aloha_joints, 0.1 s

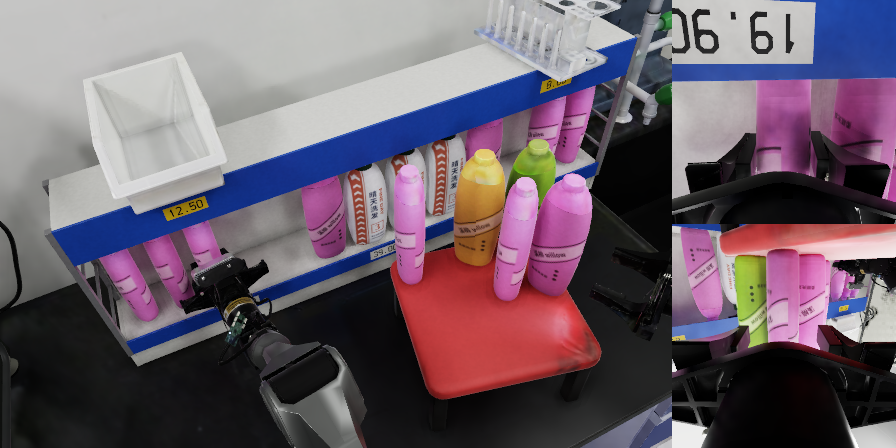R joints 34 52 -4 5 -43 -2, 233 -152 235, 86 51 -2, -51 86 0, 71. L joints 8 134 -83 0 -43 -1, 631 379 152, 99 12 -4, -12 99 0, 44. Camera -99 369 905, 67 -22 -71, -41 -91 -10
[0.132, 2.343, -1.457, 0.003, -0.749, -0.009, 0.51, 0.600, 0.913, -0.064, 0.092, -0.751, -0.036, 0.82]

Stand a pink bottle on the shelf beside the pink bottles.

[0.132, 2.348, -1.457, 0.003, -0.746, -0.009, 0.39, 0.600, 0.913, -0.064, 0.092, -0.751, -0.036, 0.84]
